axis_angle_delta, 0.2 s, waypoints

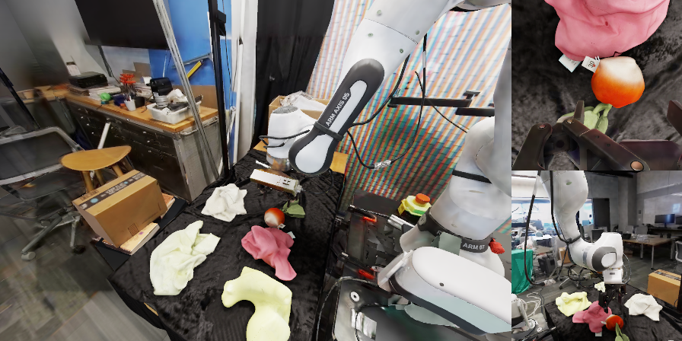R 466 59 124, 0 0 -100, 100 9 0, 88. Camera 283 538 616, 41 -71 -57, -86 -51 2

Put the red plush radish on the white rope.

position: 0.1 0.2 -3.7; rotation: 0.47 0.77 -0.42 0.2
